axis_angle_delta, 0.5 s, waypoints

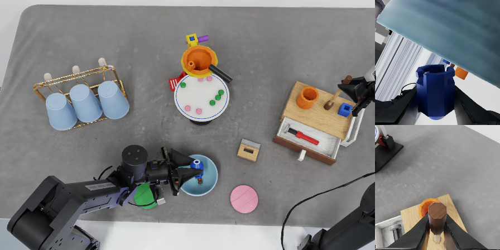R 420 -378 212, 53 57 -62, 71 -70 -4, 13. L 225 5 96, 17 -95 -26, 83 28 -48, 34. Camera -2 2 976, 37 3 -93, 2 -100 -2

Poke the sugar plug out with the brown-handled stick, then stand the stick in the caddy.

right position: 0.8 -1.3 0.0; rotation: 0.14 -0.97 0.20 3.4; gripper: 0.0
left position: 0.0 0.0 0.0; gripper: 0.0
